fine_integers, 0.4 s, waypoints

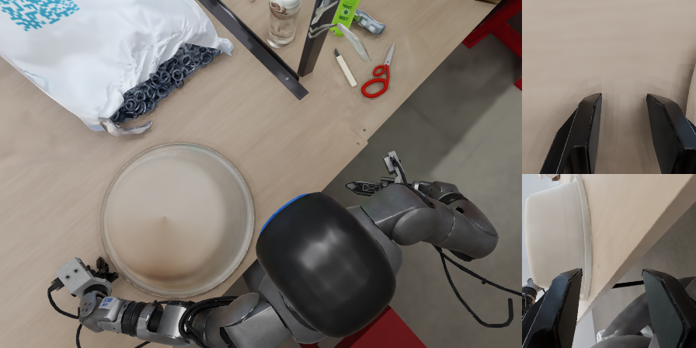R 50 -188 40, 73 62 -28, -16 -24 -96, 38. L 291 387 11, 65 -3 -76, -3 -100 1, 30. Camera 101 42 923, 12 -10 -99, -63 -77 0
5003,-18812,4029,-17626,7247,-6546,3837,29095,38728,1096,29283,-420,10754,2969

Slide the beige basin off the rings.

3962,-16318,2153,-16937,7636,-5850,3942,28846,38440,650,29422,-467,10405,3007
